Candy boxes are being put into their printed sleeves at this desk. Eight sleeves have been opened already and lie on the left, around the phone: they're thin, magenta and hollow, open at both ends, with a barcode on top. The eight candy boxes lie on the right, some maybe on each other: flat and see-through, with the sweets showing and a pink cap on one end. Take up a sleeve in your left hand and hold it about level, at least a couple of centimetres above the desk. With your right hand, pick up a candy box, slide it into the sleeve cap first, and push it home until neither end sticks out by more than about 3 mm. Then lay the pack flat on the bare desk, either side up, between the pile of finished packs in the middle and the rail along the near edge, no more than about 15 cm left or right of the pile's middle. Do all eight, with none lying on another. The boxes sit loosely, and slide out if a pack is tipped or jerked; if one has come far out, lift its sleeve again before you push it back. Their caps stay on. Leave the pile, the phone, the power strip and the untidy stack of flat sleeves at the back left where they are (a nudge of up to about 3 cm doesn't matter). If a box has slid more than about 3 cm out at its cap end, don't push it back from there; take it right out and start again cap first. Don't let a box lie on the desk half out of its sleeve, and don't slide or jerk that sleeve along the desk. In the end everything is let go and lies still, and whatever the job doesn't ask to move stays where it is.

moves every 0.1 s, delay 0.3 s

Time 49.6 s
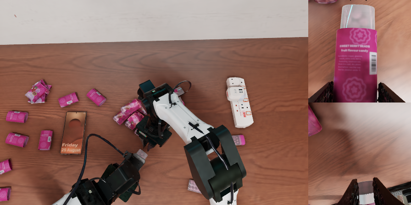C566 R494715304474591466579500439017 L480716284525587543581505442042

R491497491
R495498495500501499500
R497500496
R498501497
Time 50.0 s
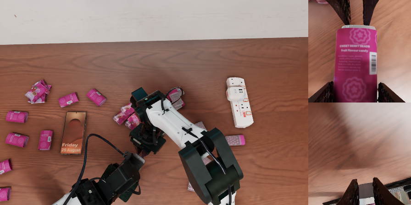C566 R490716298474589462581499441017 L480716284525587543581505442042

R499501498
R499501498
R499501498
hold
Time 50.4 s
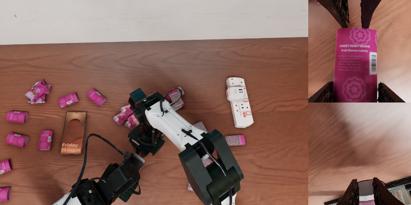C566 R489715297473589463580499440017 L480716284525587543581505442042

hold
hold
hold
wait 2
R503500506
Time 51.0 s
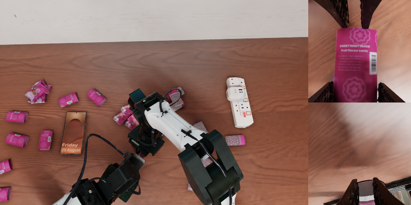C566 R489716297474589463580498440017 L480716283525587543581505442042

R506500512500499501500
R517499522 L502501499499501499500
R526498530501499500500 L504501497498502499500
R545496527501499500540 L513497498499507497500
R560496517500498499540 L522492500501512496500
R565494509500497500531 L528496497501519498500
R564489505501497501513 L530503493501525501500
R542490504503496501506 L529512488500529503500
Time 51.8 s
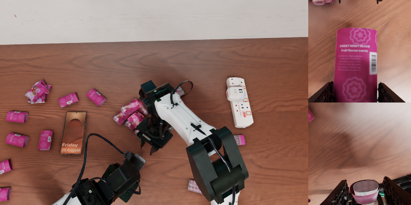C566 R494712302472589463579499439038 L481715283527587542581504441042

R522494504504496501500 L530514485499531504500
R510500501502496500500 L531513484499532503500
R507501500500497500500 L532512484500533502500
R506501501 L532513483500533502500
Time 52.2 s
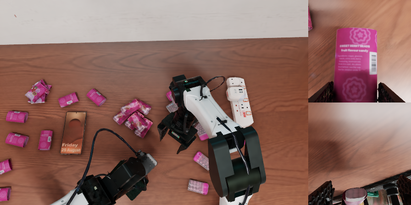C566 R514709305472588463578498437069 L490713284538584538567503426042

R506501501 L531513483500533503500
R505501501 L530513483500533502500
R504501501 L529513483500532501500
R503501502 L523518483499527501500
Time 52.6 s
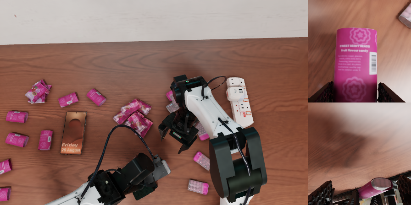C566 R514709305472588463579499439069 L499715283546584528546504411042

R502501502 L518522484499522501500
L505532486498514503500
L494539488498508505500
L490537489498505506500
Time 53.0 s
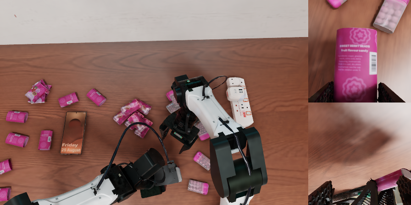C566 R515709305472588462580499440069 L509718281551585514518505402042

L486537487497504507500
L487529487497503506500
L488524488497503506500
L489521488497503506500
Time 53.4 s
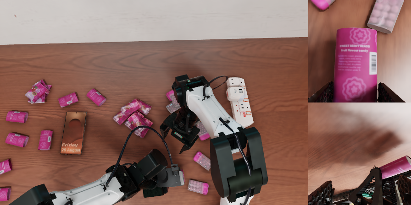C566 R515709305473588462580499440069 L511723281553584512511507401042

L489520489497502505500
L489520489497502505500
L489520489497502505500
L491516491497502505500
